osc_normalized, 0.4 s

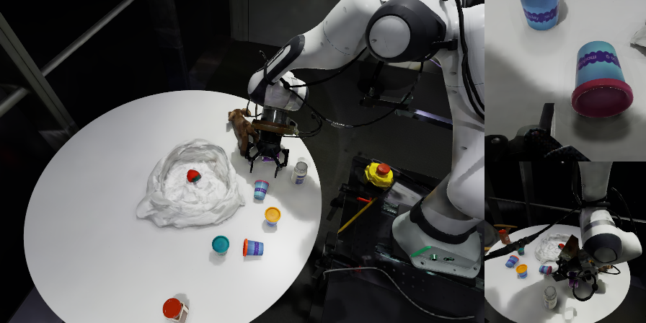R 483 -36 48, -13 75 -65, 99 16 -2, 81. Camera 327 497 860, 24 -55 -80, -92 -40 0

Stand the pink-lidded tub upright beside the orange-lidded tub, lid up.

[-0.019, 0.108, -0.090, 0.003, -0.003, 0.002, -0.83]
